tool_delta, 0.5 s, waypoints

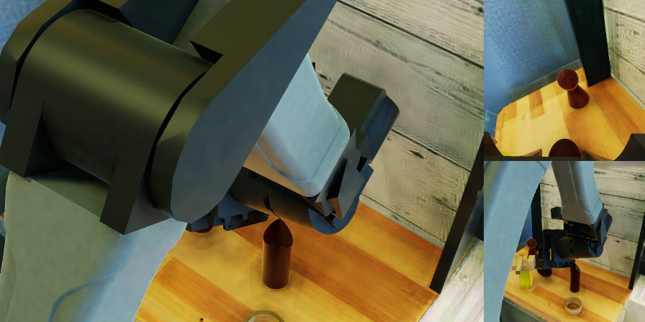R -48 598 469, -63 45 64, 78 36 51, 49. Camera 627, 0 76 66, 100 0 0

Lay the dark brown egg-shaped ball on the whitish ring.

R495502502500500501499
